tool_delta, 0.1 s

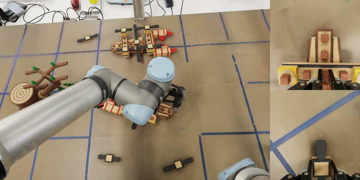R 525 770 65, -1 100 0, 86 1 -51, 31. L 44 723 251, 0 100 0, -34 0 -94, 13. Camera 786, -6 91 41, 100 7 0

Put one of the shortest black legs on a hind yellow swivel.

R500500500500500500469 L500501502500500500487
